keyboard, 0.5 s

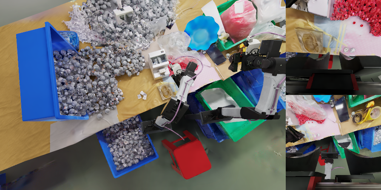R 551 793 302, -8 88 46, 99 0 16, 87. L 272 1031 258, -7 97 22, 84 -6 54, 37. Camera 1117, 0 99 16, 100 0 0

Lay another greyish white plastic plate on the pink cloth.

L> a73 r6 s10 k2 q4 z5
